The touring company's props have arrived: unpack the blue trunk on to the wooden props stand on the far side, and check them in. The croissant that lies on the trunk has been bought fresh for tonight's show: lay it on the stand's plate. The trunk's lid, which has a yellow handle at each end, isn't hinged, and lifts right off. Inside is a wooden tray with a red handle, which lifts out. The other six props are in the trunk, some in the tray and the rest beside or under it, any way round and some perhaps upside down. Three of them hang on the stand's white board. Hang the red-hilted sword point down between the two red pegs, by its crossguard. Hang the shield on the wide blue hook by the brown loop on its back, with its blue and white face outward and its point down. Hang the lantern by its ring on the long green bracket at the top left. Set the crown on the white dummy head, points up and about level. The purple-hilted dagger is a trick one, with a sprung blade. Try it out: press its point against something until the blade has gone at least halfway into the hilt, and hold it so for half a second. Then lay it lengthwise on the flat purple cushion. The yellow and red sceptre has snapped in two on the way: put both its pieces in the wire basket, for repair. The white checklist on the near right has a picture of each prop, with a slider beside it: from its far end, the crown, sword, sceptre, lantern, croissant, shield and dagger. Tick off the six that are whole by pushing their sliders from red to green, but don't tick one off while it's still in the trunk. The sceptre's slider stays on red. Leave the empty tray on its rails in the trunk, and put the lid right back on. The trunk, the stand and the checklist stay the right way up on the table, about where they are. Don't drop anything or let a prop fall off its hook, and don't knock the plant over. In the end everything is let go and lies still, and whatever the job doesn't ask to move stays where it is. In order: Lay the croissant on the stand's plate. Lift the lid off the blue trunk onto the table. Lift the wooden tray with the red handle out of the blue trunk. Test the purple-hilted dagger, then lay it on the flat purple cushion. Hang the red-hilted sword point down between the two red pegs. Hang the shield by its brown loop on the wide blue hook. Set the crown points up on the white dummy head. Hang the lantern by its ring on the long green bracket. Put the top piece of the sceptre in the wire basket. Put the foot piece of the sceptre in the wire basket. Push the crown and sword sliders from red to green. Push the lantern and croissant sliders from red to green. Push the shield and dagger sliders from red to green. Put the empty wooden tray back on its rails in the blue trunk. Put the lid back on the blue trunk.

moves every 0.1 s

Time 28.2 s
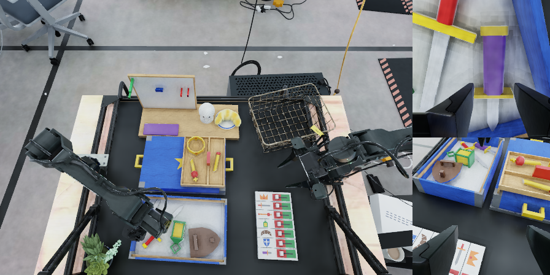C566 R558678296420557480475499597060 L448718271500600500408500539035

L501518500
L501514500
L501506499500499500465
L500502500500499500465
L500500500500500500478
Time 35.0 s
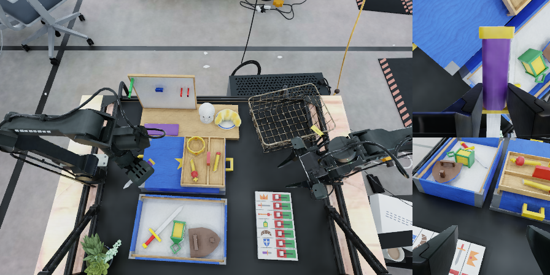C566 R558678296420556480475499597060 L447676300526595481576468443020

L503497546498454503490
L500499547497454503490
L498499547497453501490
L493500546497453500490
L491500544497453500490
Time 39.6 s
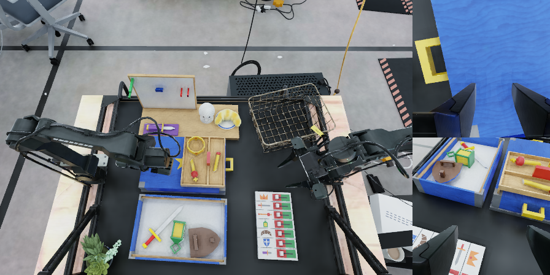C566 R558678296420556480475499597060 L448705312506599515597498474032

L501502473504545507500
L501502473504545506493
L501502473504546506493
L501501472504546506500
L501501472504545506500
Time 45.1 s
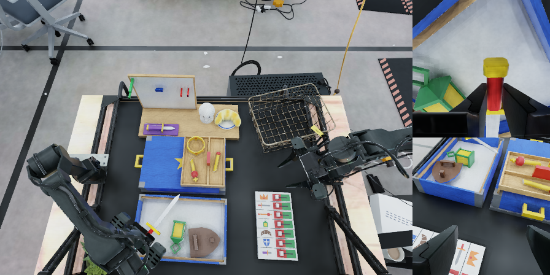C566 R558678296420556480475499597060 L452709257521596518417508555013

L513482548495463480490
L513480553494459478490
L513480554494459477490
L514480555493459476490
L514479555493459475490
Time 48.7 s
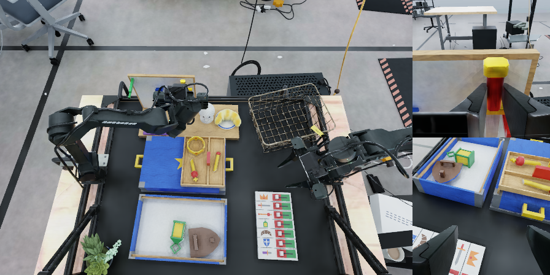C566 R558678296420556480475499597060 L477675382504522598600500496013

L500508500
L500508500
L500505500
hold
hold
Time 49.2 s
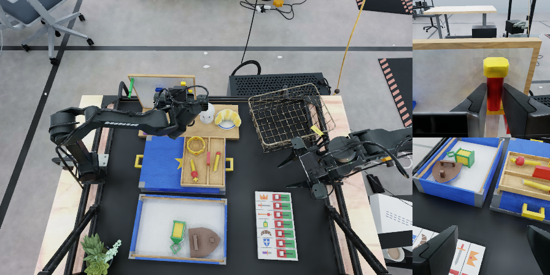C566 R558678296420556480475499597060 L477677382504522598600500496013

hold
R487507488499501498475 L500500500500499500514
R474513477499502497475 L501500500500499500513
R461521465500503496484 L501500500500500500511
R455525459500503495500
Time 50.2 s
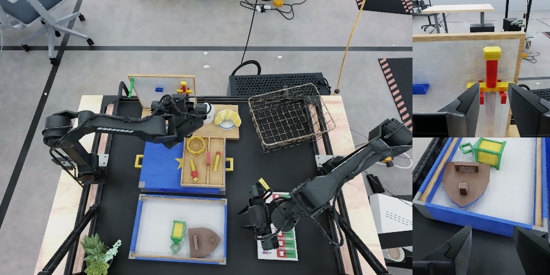C566 R524698262427567486482501598037 L476675370507523597600501492025

R459523461501503495500 L482501458493523509500
R469518471501502496500 L476505453490533513500
R477512479 L473506447489538514500
R489506489 L471507444489540514500
R496502497 L470506444489540514500
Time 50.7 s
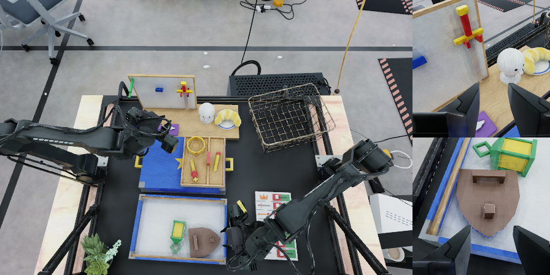C566 R512706251430571489485500599037 L463676344552546572576514437025

R500500500 L470507444488540515500
L469506443488540515500
L469505445489539514500
L470504447489537513500
L475504455491531512500
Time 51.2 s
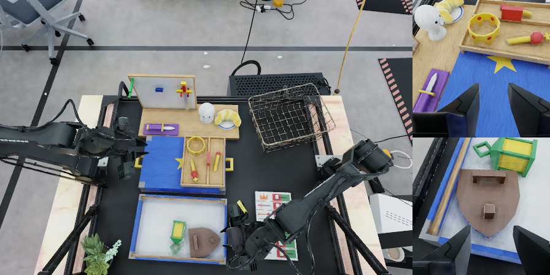C566 R512706251430571489485500599037 L448679317568571518518508402025

L479503461492526509500
L484503473494518507500
L488502480496514505500
L494500491498507502500
L498500497
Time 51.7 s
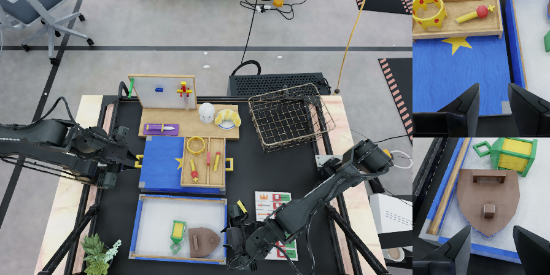C566 R512706251430571489485500599037 L442679306563577495492500400025

hold
hold
hold
hold
R490509498500502499500
R480518497500503499500
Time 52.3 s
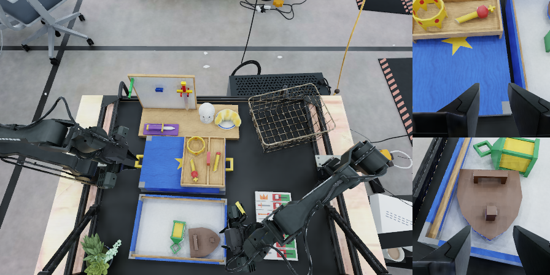C566 R511707251430571489485500599037 L442679306564577495492500400025

R479520497
R482517497
R486512498
R490509499
R495505500500500500463
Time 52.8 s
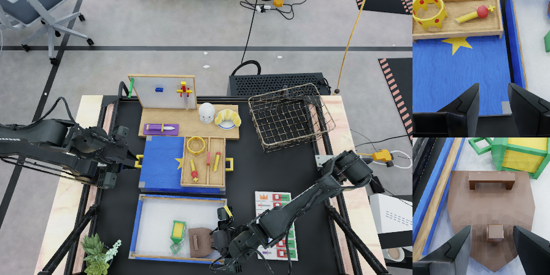C566 R503715250430571491487500599030 L442679306564577495492500400025

R498501499500500500463
R500500500500500500476
R500500500500500500489
R500500500500500500488
R500501500500500500488
R503499504
R506496509
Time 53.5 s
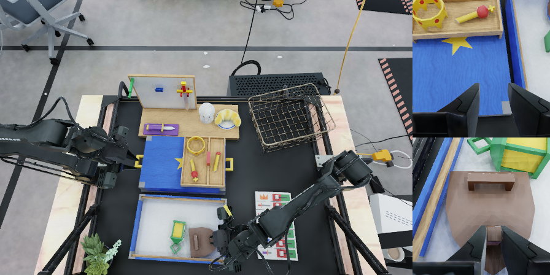C566 R503715251430571491488500599012 L442679306564577495492500400025

R505487507
R502478503
R500472501
R500470501
R501483500
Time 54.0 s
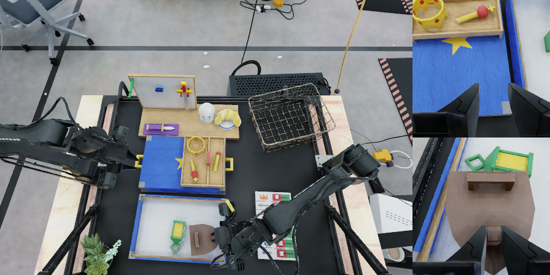C566 R504705252430571491488500599012 L442679306564577495492500400025

R501494499
hold
hold
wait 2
R505495508492504503490 L508499499491494497523
R509490518483509506490 L516498497482489493523
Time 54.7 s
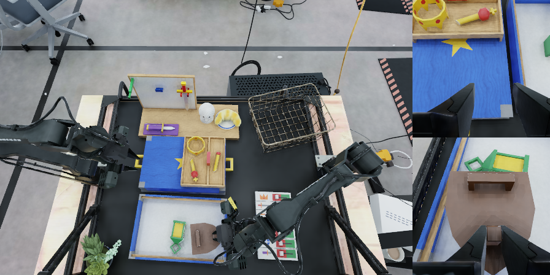C566 R505703254428569489491506599012 L444679306566575493497493400040

R516484530472516509490 L526496496471482488513
R521479537465520511490 L530496495466479486500
R522479541462521512490 L532495495463477486500
R520477541462521513490 L532496495463478486500
R514477540462522513490 L532495496463477485500
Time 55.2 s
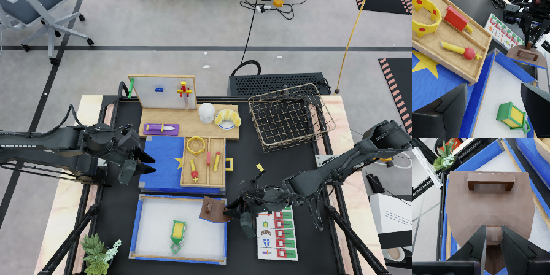C566 R514692273411544485518562576012 L460677304586549485523437426047

R510477538461522513490 L532495497463477485500
R502478536461522513490 L532495497463477486500
R497479535461521512490 L532495498463477486500
R490477533461521513490 L532496498463477486500
R486477532461522513490 L531496498463477485500
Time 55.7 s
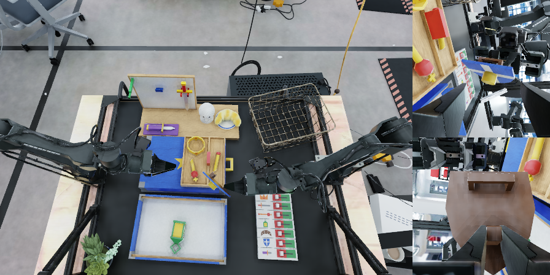C566 R512681290402518503518598512012 L476675303598520502521403489047

R485480529464520512490 L528497497466479487500
R486482526468518511490 L525497499469480488500
R489487519476513508490 L520499499477485491500
R492490514483510506490 L514498499483489493500
R496495507491505503490 L508499500492495497500
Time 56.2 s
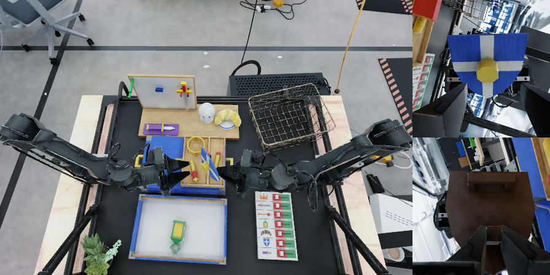C566 R506674300403509523501594467012 L486674302597509523501406533047

R498499502497501501490 L503500500497498499500
hold
hold
hold
hold
L511503503
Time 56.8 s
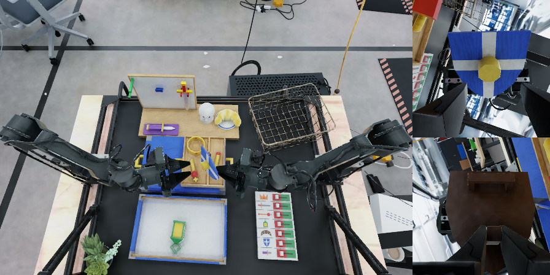C566 R506674300403509524500594465012 L487675302597509524500406534047

L522504506
L525503507
L523502505
L517501504
L512501502
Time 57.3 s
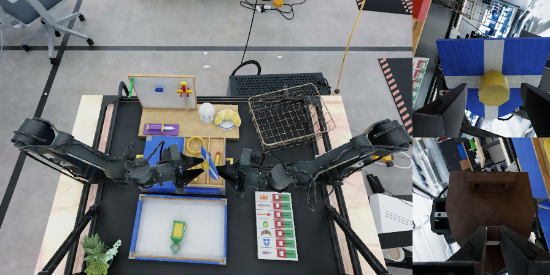C566 R506674300403509524500594465012 L497676305597509524500406534047

L506500500499500500460
L502500500499500500460
L501501500499500500466
L500501500500500500475
L500501500500500500475
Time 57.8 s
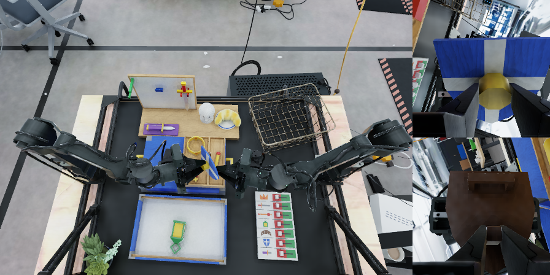C566 R506674300403509524500594465012 L498676305597509524500406535026

L500501500500500500475
hold
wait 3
R500499500500500500517
R499500499500500500517
R511499496500500500514
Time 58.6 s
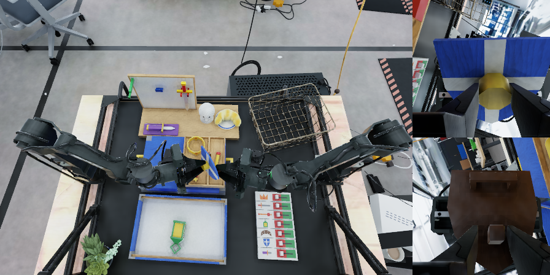C566 R506673300403508524500594465026 L498676305597509524500406535026

R523499494
R532501493501500499500
R535501492502499499500
R532501494514494497500 L493502510505498507490
R527503497525489495500 L486504520510495514490
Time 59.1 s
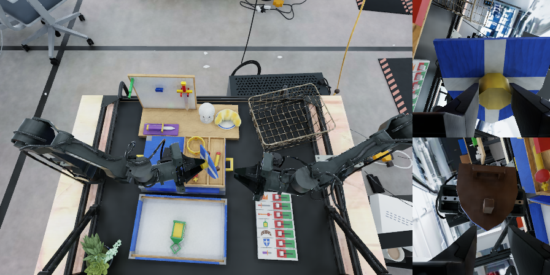C566 R521672297402508519503597477027 L497677307596514526505405531026

R525503499534485494500 L477506535517491524490
R527505498538482493500 L471507544522489530490
R528506498540482492500 L466507550524488534490
R528506497540481492500 L464506551525487535490
R527505498540481492500 L463506552525487535490
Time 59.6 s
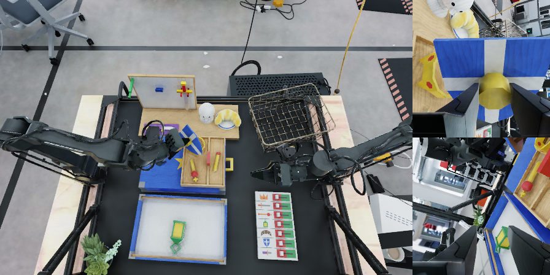C566 R533673296401514496512592537027 L483681327574543551548412504026

R528505499539482493500 L463506551526487535490
R528505498539482493500 L463506551525487535490
R528505499539482492500 L463506551525486536490
R527506499539481492500 L464505550525487535490
R528506499539481492500 L466504549524488534490
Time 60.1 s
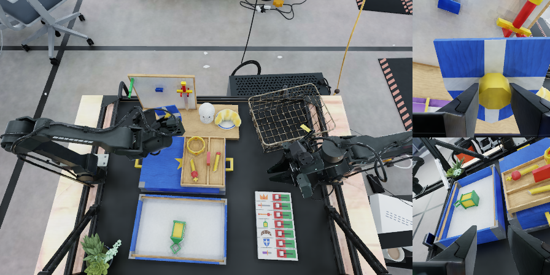C566 R548675295411539478495542591027 L462684355526544586593465490026

R525506499536483493500 L470504541521489529490
R523505499533485494500 L474503535517490524490
R517504500524489495500 L482502524512493517490
R513503501518492496500 L487501518509495513490
R507502501509496498500 L494501508505498507490
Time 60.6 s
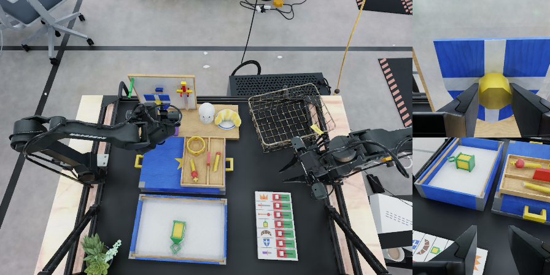C566 R557677295420556479475501597027 L452685369502527596600499498026

R502501500503498499500 L498500503
hold
hold
hold
hold
L500499506501500500490
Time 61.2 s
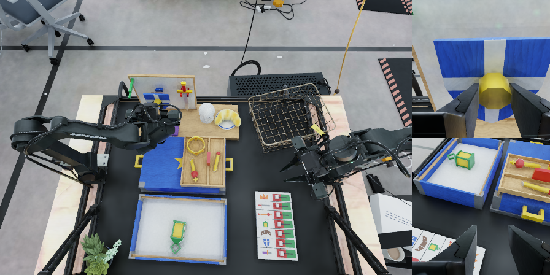C566 R558676296420556479475499597027 L452685370502526597600501498026

L500499511503500501490
L501500514
L501501514
L501500514
L500500513
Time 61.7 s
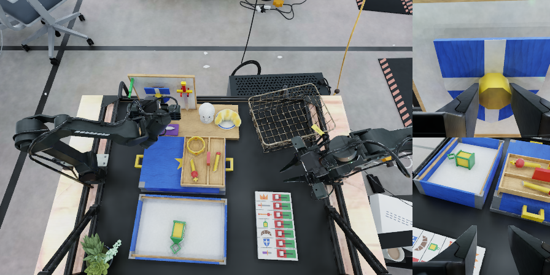C566 R558676296420556479475499597027 L452685377501523597600501498026

L501503507
L500508502
L500510500
L500509500
L500505500
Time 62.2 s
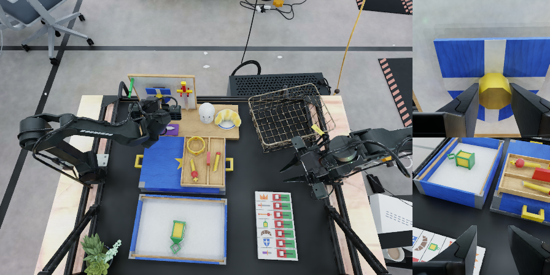C566 R558676296420556479475499597027 L452688378502523597600502498026

hold
hold
hold
L500501500499500500514
L501500500500500500513
L500498491500500500511
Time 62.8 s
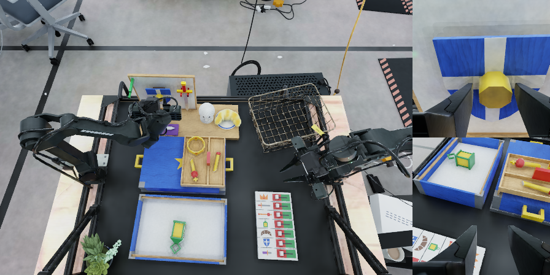C566 R558677296420556479475499597027 L452689378502524597600502498037

L500495482
L501493472499501500540
L502492467499502500540
L512495465495511502528
L521501466491519505509
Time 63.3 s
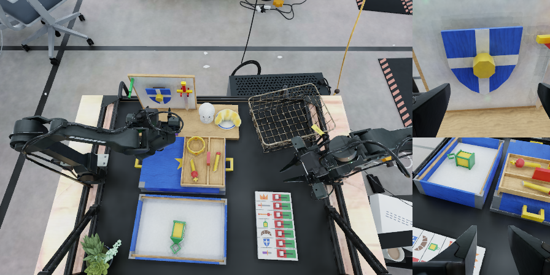C566 R558677296420556479475499597027 L455687363510528595599504489077

L533507459485529508500
L539509452481535510500
L542510449480538511500
L541509450481538511500
L535508456484532509500
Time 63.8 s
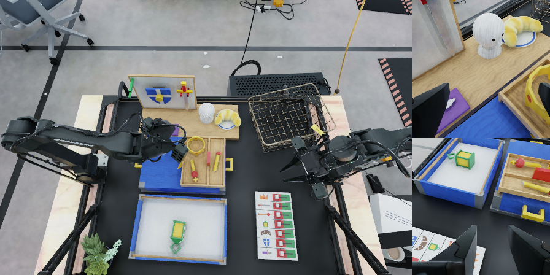C566 R558677296420556479475499597027 L474691340551560562574507433078

L530506462486527507500
L521504473490519505500
L515503480493514503500
L507501491497507502500
L503499497
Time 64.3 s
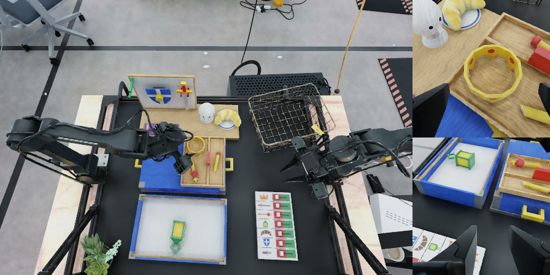C566 R558677296420556479475499597027 L482694329559571538554500416078

hold
hold
hold
L509508505
L517516509500499499500
L518518510
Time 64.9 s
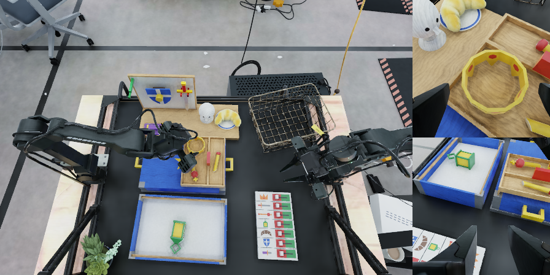C566 R558677296420556479475499597027 L486697332559571539555500416078

L515516508
L511512506
L508509505
L504504502500500500491
L501501501500500500491
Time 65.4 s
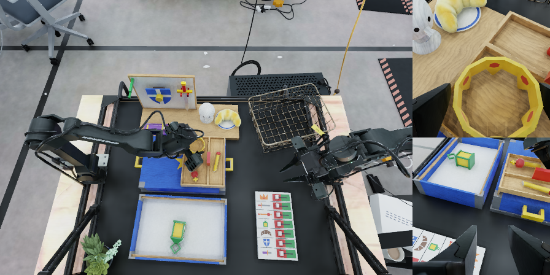C566 R558676296420556479475499597027 L490703334559571539555500416073

L500499500500500500482
L500499500500500500482
L500499500500500500482
L500499500500500499491
L500499500500500499491
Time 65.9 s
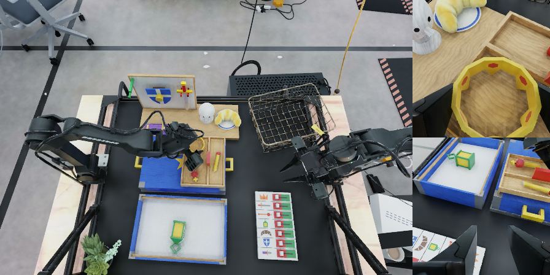C566 R558676296420556479475499597027 L490702334559571539555500416066

L500494500500500500491
L500488499
L500480500
L500474499
L500475500
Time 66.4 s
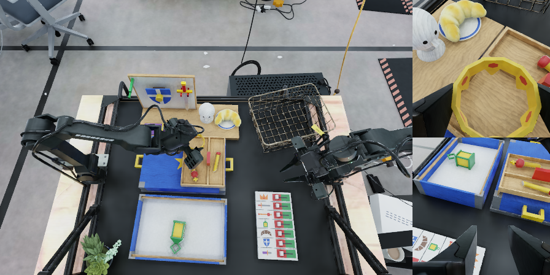C566 R558676296420556479475499597027 L490694334559571539555500416066

L499480500
L499488500
L500495499
hold
hold
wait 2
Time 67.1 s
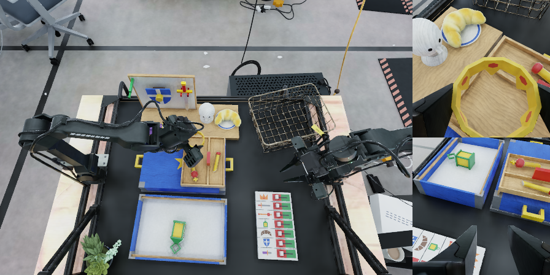C566 R558677296420556479475499597027 L490690334559571539555500416066

R491498498509498500540 L503497492489496498490
R481496498519495500540 L506495483478491497490
R469494497532492500539 L509491473465486495490
R462493497539490499520 L510490468458484494490
R459493495542489498508 L511489465455483494490
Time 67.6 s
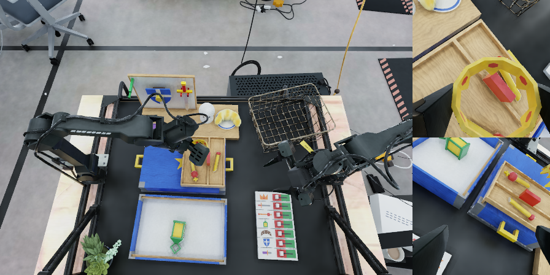C566 R545675294423563496462458582077 L494687323559580513569459440066

R458493496543489497500 L511488465455484494490
R458492495543489498500 L511487466456483494490
R458492497543489498500 L511487465455483494490
R459491496543489498500 L512487466455483494490
R459491495543489498500 L511487465455483494490
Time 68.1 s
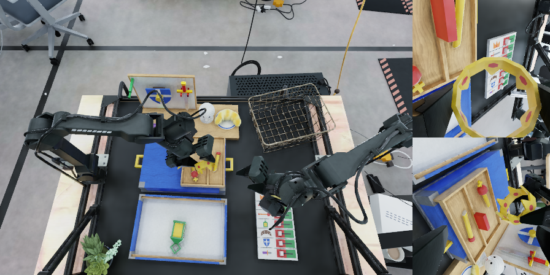C566 R524672291423558526447419523078 L500681306570567474571430509066

R463492496538490498500 L510487468459484494490
R468493497533492498500 L509488471462485494490
R476495498524494499500 L507491479471489496490
R482495498518495500500 L505492485478492497490
R491497499509498500500 L503495493490497498490
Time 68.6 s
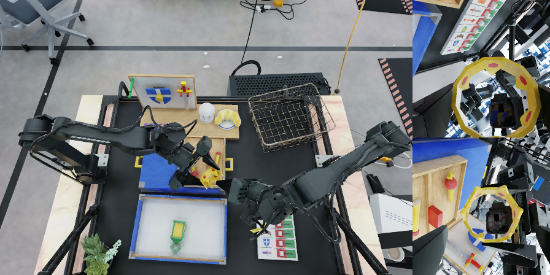C566 R511670290419545538445420477078 L504676295581544462559443557066

R497498499503499500500 L500499497496499500490
hold
hold
hold
hold
R490504505500501500500
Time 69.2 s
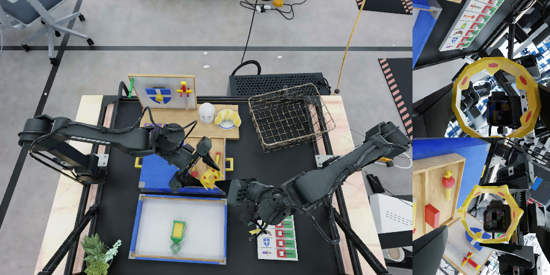C566 R510670290419544539445420476078 L504676294581544461558443558066

R481509510501502499500
R478510510
R481509508
R486507506
R490504505
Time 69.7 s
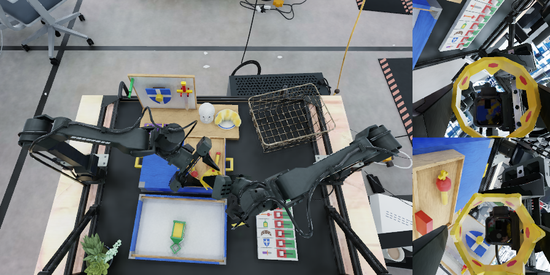C566 R501674294420545540444421477078 L504676294581544461558443558066

R495501502500500501491
R498501500500500500491
R499500499500500500482
R499500500499500500482
R500500500500500500482
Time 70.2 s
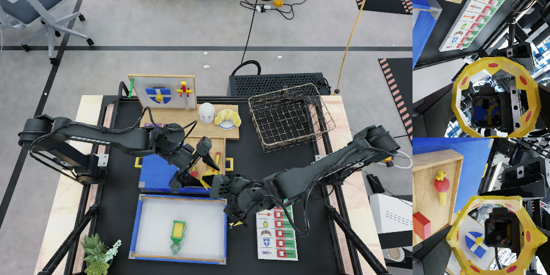C566 R501675294420545540444420477066 L504676294581544461558443558066

R500500500500500500491
R500500500500500500491
R500500500500500500491
hold
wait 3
R500500499 L500500500500500500514
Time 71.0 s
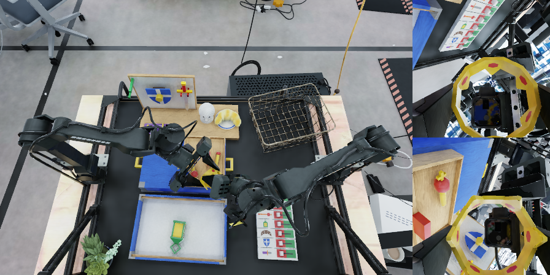C566 R501675294420545540444420477066 L504676294581544461558443558066

R499500499 L501499501500500499514
L490495505500500500511
L479490510
L473488513502501500500
L471487513503502499500
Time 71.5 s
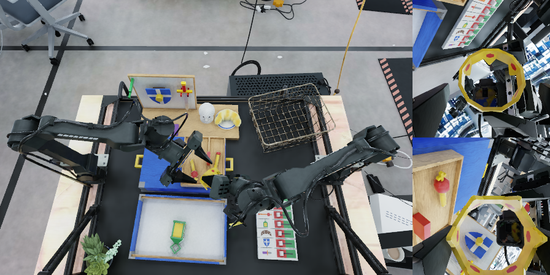C566 R500675294420545540444421477066 L496672298581544461558442557078

R500502512493507503490 L470495510513508498500
R499505523487513505490 L470502507523515497500
R499510539479522508490 L468506504533522495500
R499512548475527510490 L466507505536524494500
R499512553472530512490 L465507505538525493500
